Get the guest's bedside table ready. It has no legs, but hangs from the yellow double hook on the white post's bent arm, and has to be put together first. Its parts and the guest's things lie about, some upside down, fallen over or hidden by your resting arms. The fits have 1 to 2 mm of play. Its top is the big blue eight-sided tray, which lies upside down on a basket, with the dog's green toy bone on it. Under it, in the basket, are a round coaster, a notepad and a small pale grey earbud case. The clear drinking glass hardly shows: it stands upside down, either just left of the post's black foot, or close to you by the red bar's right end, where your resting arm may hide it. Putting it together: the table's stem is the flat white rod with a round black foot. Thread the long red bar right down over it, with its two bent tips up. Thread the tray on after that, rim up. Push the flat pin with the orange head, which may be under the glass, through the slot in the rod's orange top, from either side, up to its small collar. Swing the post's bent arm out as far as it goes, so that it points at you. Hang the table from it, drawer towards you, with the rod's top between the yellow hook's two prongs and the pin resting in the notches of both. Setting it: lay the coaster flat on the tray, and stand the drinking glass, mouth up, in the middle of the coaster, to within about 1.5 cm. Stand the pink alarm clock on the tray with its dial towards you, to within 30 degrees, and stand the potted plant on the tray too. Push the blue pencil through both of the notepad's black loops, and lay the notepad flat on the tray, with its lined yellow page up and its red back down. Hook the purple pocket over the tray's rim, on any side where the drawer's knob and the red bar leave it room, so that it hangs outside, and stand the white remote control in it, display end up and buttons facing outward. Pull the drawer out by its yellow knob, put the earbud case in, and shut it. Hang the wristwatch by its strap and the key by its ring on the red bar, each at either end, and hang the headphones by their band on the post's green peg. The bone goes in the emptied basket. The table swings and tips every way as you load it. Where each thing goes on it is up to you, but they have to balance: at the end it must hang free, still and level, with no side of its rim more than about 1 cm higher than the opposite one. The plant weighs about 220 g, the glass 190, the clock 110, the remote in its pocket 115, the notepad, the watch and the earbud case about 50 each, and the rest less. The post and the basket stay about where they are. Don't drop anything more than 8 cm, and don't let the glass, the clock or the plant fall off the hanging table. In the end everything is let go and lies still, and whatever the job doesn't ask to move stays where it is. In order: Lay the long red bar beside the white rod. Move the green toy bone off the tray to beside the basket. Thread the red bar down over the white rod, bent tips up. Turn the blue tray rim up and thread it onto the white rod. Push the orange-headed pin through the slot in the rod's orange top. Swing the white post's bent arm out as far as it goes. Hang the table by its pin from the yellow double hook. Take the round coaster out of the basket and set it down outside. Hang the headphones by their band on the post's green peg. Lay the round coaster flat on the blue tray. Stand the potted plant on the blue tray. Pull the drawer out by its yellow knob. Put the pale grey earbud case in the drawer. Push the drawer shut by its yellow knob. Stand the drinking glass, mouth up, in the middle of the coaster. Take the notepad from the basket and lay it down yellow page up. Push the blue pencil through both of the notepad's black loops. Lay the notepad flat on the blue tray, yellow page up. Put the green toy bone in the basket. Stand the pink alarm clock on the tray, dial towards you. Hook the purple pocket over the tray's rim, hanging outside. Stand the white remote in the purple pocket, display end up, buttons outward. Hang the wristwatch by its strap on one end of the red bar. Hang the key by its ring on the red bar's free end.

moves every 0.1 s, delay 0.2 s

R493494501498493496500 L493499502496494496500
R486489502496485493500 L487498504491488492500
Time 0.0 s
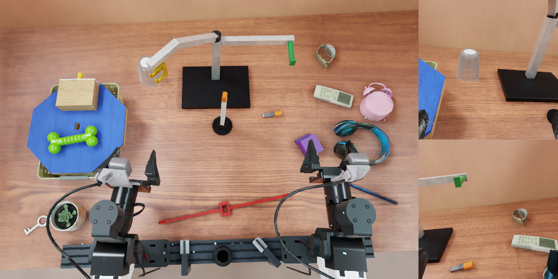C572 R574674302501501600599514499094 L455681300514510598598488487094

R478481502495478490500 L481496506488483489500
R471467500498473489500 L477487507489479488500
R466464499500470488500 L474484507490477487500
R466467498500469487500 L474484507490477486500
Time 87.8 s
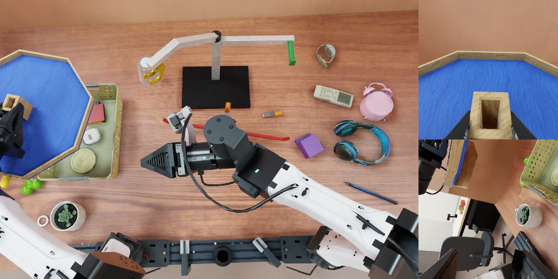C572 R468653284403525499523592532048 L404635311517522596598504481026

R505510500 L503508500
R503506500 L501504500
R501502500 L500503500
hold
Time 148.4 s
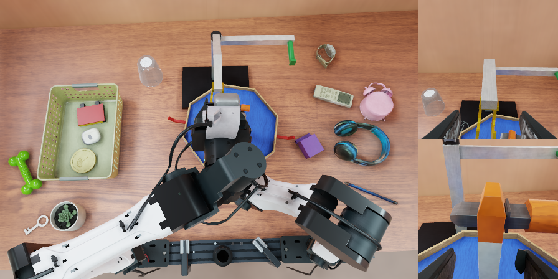C572 R517683326514514598599500486041 L506635311500522597600503499045

R500499500500500500488 L468504502487510496500
R500499500500500500489 L472513498486512497500
R500499500500500500489 L487516498489511500500
R499495495500499500489 L488523498488511502500
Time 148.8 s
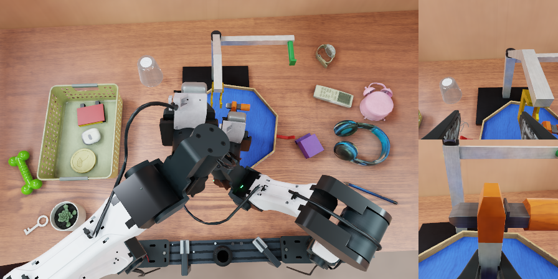C572 R517683326514514598599500486012 L488636313501537593600503498045

R498490490 L482531497486512504500
R498486485 L473534497484511505500
R499486487 L485526496488511503500
R497484482502498502490 L488526496488512503540
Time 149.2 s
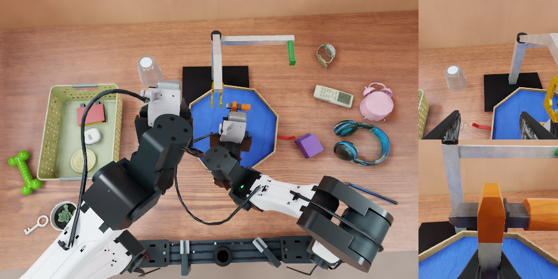C572 R518683325514516598599498486012 L478640313504547588600504493045

R497482477502498503490 L482531495486513503540
R498480471503498504490 L474534495484512504526
R501480477504500506490 L487526495488513502509
R504478479505501507490 L489526495489514502505
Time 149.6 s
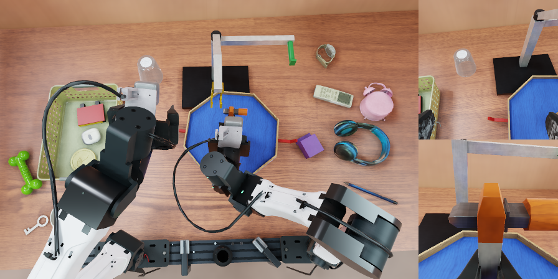C572 R515683321511518598599494490012 L469644312506555583599505490086

R505477477504502506490 L484529495487514502500
R505477472504501505490 L475532494485513503500
R505478478504502506490 L488525496489514501500
R506475481505502507490 L489523497490515500500
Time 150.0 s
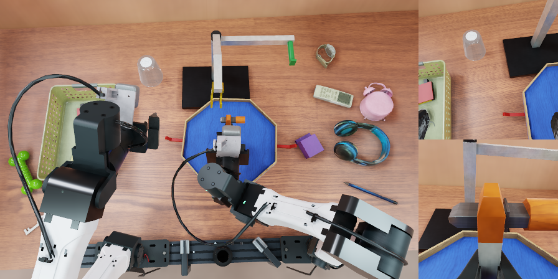C572 R514680315508518598600493494012 L459650311507565576599506486093

R507473481504502507490 L483525497488514500500
R506469478505501507490 L475527498487514501500
R505471483505502508490 L486517501492514500500
R504468488505501508490 L486511502494514500500
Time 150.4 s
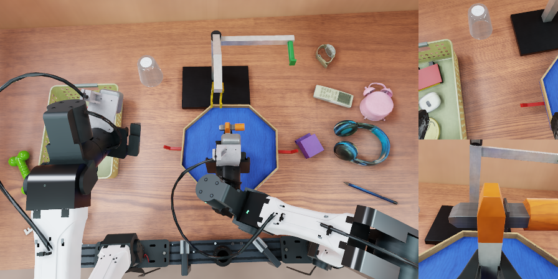C572 R513677309505519598600492497012 L449657308509575566598505481093

R505466490504501507490 L481511501494514500500
R503459490505500507490 L472514501492513501500
R501460492505500509490 L482511503495512500500
R496461498506501509490 L484509504496512500500
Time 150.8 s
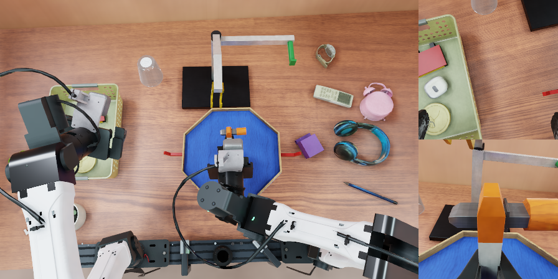C572 R514674305502519598600492499012 L440664307512583554597503474093

R494465501505501508490 L484507503496511500500
R493469503504501507490 L481509503496510500500
R493471504504501506490 L484509503497509500500
R495475502504500505490 L492505503499508499500
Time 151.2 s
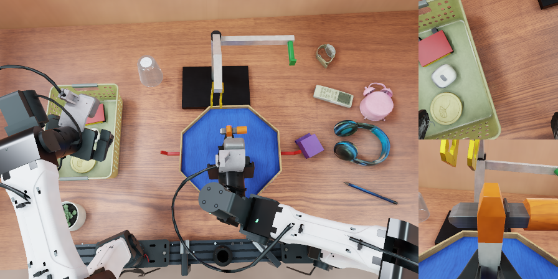C572 R512669305501518598600495500012 L431668306514588545595502468093

R493479504503500504490 L499501504501507498500
R492481507503501504490 L502499505502505498500
R491480509503501505490 L503499505502504497500
R494480508503501506490 L503500505501503497500
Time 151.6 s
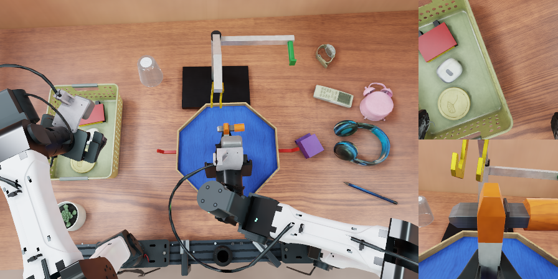C572 R511667306499517598600495502012 L428669306514590542593503464093

R494479507504501506490 L503500505501503497500
R493479507504501506490 L503501503501502497500
R492480508503501505490 L502500502
R493480509503501505490
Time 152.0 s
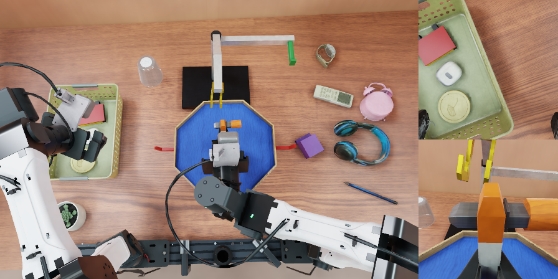C572 R509667308499517599600495502012 L428669307516589542592501462093

R494479507503502506490
R496479504504501506490
R497479503504501506490
R498480502503501505490
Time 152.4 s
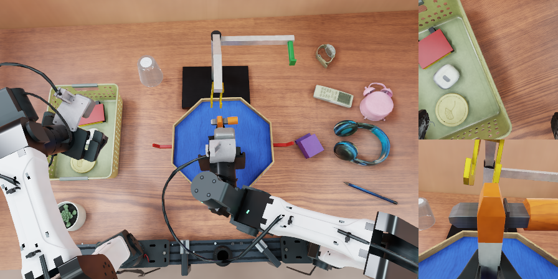C572 R508667310499518598600495502012 L429669307518589543592500461093

R499482502503502505490
R499481502503502505490
R499483501503502505490
R501488501502501503490
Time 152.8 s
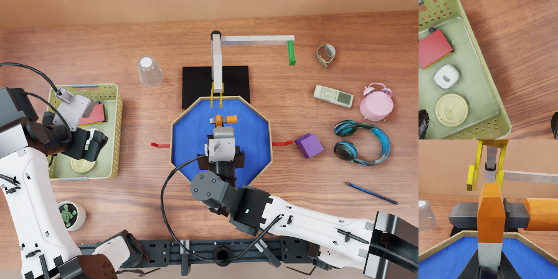C572 R507666310499517599600496502012 L429669307518589543592500461093

R502492500502501502490
R503494500
R503495499
R503497499
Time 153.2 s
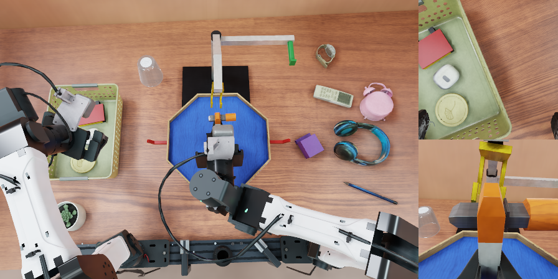C572 R506663310499515599600499501012 L429669307518589543592500461093

R502497499
R501498499
hold
hold
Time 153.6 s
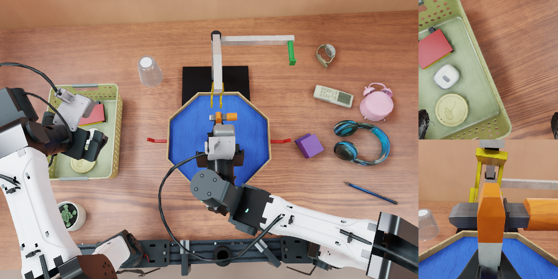C572 R507662310500514599600499500012 L429669307518589543592500461093

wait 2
R501500503499500500490
R501500505
R502499507499501501490
R498499508
R495498509
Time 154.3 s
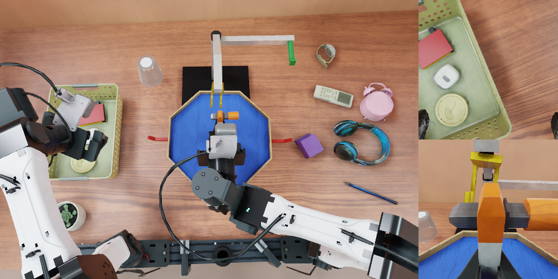C572 R508662311501514599600499499012 L429669307518589543592500461093

R493499507
R492501505
R491504503498497499490
R491504503498497499490
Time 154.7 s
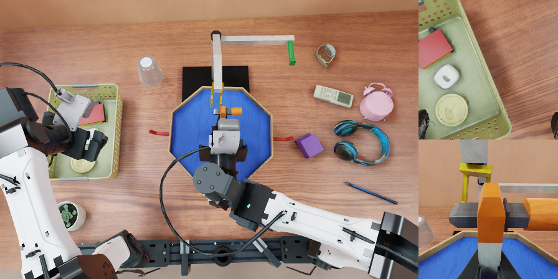C572 R509660313503514599600501497012 L429669307518589543592500461093

R491504503498497499490
R492505503498498499490
R493506502
R495506501
R497505500
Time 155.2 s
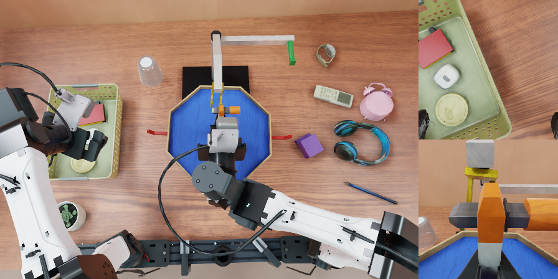C572 R507660314501514599600501499012 L429669307518589543592500461093

hold
hold
hold
hold
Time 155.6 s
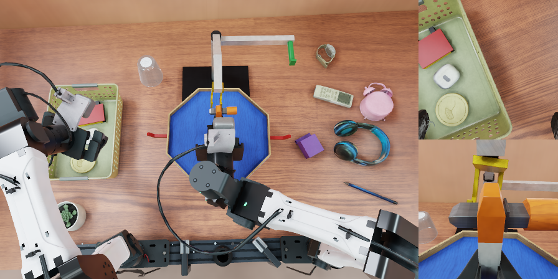C572 R507661314501516599600499499012 L429669307518589543592500461093

hold
hold
hold
R500500501
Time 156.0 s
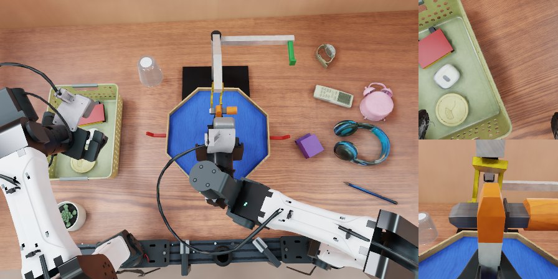C572 R507661314501516599600500499012 L429669307518589543592500461093

R498500503
R497500505
R497500506
R498499506
R498499506
R498498507
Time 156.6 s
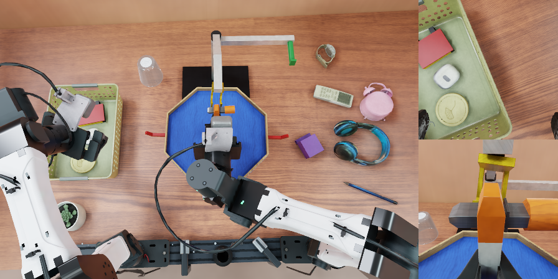C572 R506662315501516599600499499012 L429669307518589543592500461093

R497498508
R498499509
R499499509
R500499509
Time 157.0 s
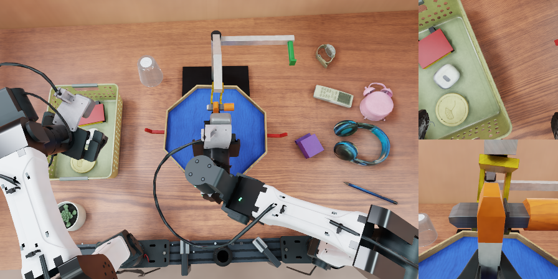C572 R505662317502516599600500498012 L429669307518589543592500461093

R500499509
R501501511
R502503511
R500503509
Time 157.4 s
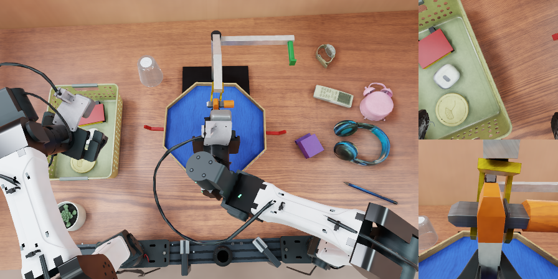C572 R506662319502516599600501497012 L429669307518589543592500461093

R500503509
R500503509
R501504509
R501503510
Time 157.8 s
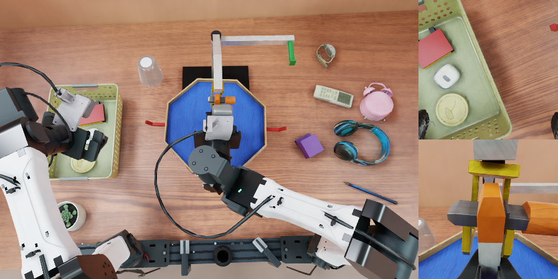C572 R506663322502516599600502498012 L429669307518589543592500461093

R501501510
R500500510
R500499510
R500498508
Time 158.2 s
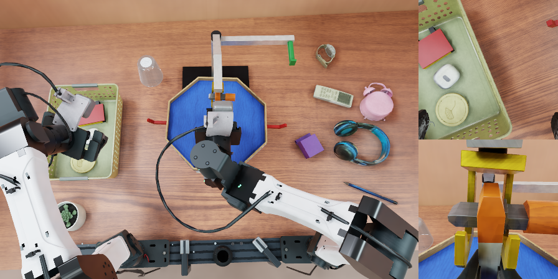C572 R506664324502516599600501498012 L429669307518589543592500461093

R500499507
R500499505
R500499505
R500499504
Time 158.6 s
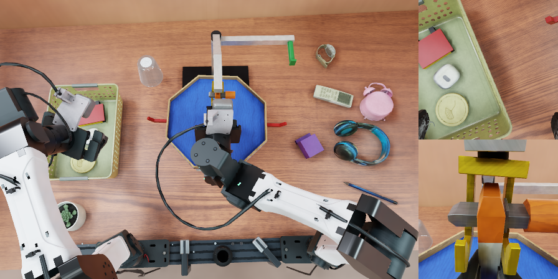C572 R506664325502516599600501498012 L429669307518589543592500461093

R500499504
R500499504
R500500500500500500490
hold
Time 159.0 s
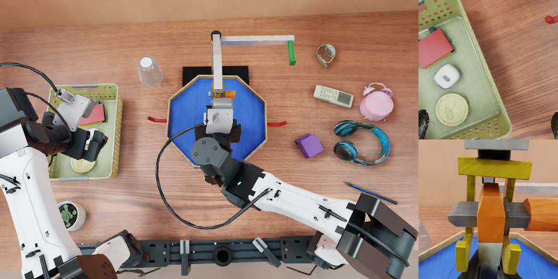C572 R506664325502516599600500498012 L429669307518589543592500461093

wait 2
R500501500
R500502499500499500490
R500504498
R500505498
R500506497
R500508497
R500509497
R501511497
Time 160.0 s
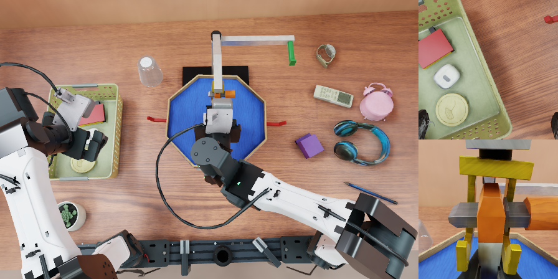C572 R506664325502516599600501498012 L429669307518589543592500461093

R502512498
R503513498
R503514498498498498490
R504516498498498497490
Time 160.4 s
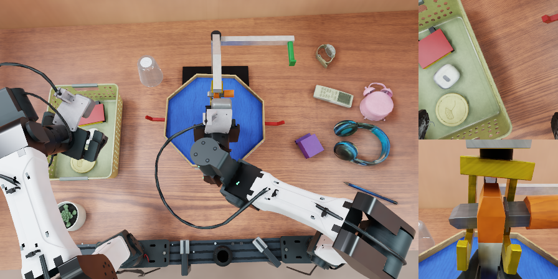C572 R505664326501515599600502498012 L429669307518589543592500461093

R504516498498499497490
R504516498498499497490
R504516498498499496490
R504516498498499496490
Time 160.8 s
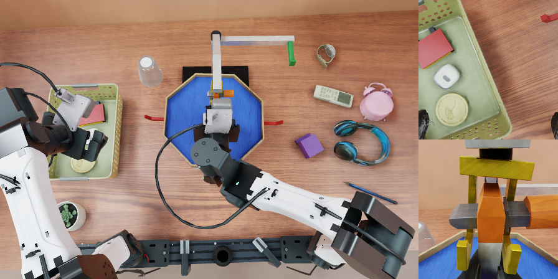C572 R505664326501514599600503499012 L429669307518589543592500461093

R504516498497499496490
R504516498497499496490
R504516498497499496490
R504516498497499496490
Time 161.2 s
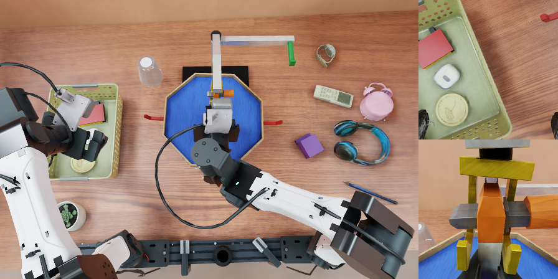C572 R505664326501514599600504499012 L429669307518589543592500461093

R504515498497499496490
R504516498497499496490
R505515496498499496490
R505515495499499496490
R505515494499500496490
R506516493499500495490
R506517493499500495490
R506518493499500495490
R505518493498500495490
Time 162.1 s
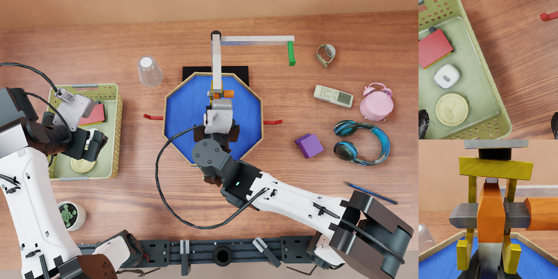C572 R505664326501512599600505499012 L429669307518589543592500461093

R505518493497500495490
R506518494497500495490
R506518494497500495490
R505518493497500495490
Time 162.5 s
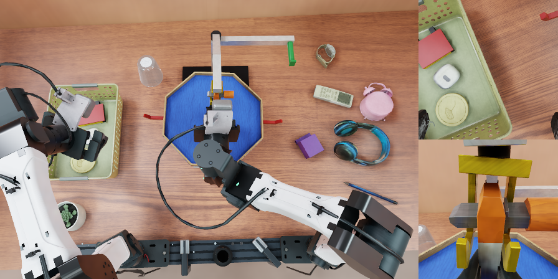C572 R505664326500512599600505499012 L429669307518589543592500461093

R505516494498500495490
R505515495498500496490
R504512497498500496490
R503509498498501498490
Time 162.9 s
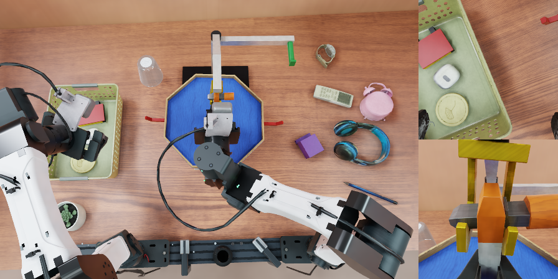C572 R506666325500512599600502499012 L429669307518589543592500461093

R503509498498501498490
R503509499
R503509499
R502508499
R502509499
R502505499
R502502499499501498490
R501498500
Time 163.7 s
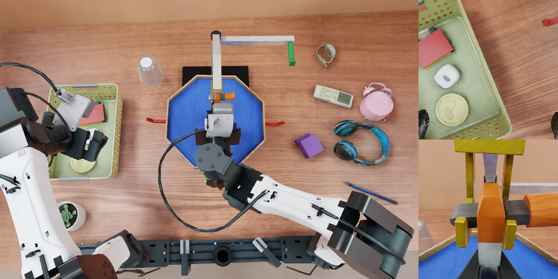C572 R506666324500512599600502499012 L429669307518589543592500461093

R500495500500501498490
R499494500
R497493500
R496493500
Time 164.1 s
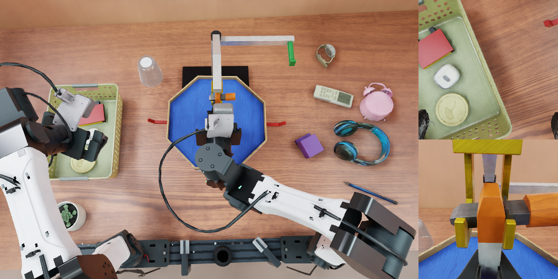C572 R506666324501513599600501499012 L429669307518589543592500461093

R495493501
R496493501
R496493502
R496493502
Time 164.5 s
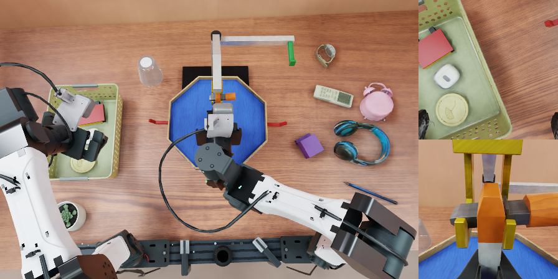C572 R507666324501513599600500499012 L429669307518589543592500461093

R496493502
R496493502
R495493502
R495493501
R495493501
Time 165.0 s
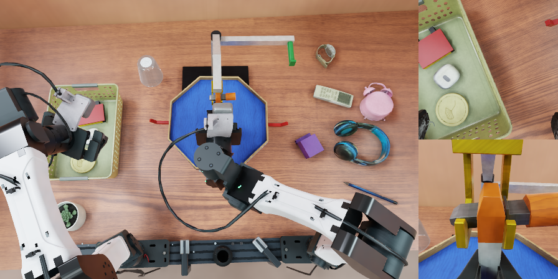C572 R507666324503513599600498498012 L429669307518589543592500461093

R495493501502499502490
R496493501502498502490
R496494500502498502490
R497494500501498502490
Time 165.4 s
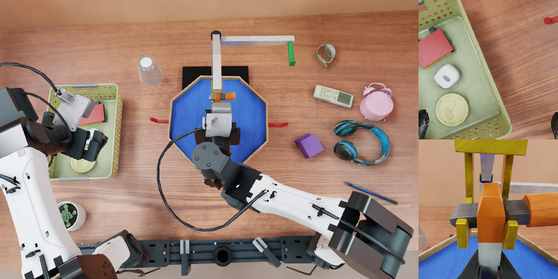C572 R507666325504513599600498496012 L429669307518589543592500461093

R497494500
R497494500501498502490
R497491500502499502490
R498489500503499502490
R498489500
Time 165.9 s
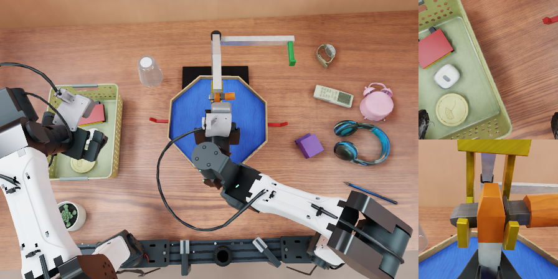C572 R506666325503513599600498497012 L429669307518589543592500461093

R498492500
R498493500
R499493500
R499493501
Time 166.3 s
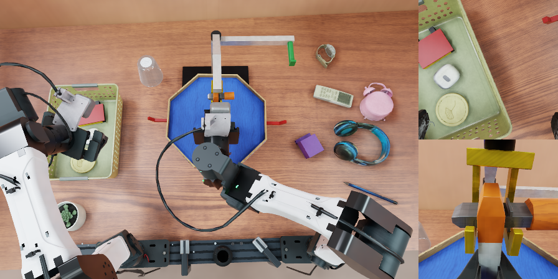C572 R506665325502511599600498498012 L429669307518589543592500461093

R499493501
R499493501
R499493501
R500495501
R500496500
R500497500
R501497500
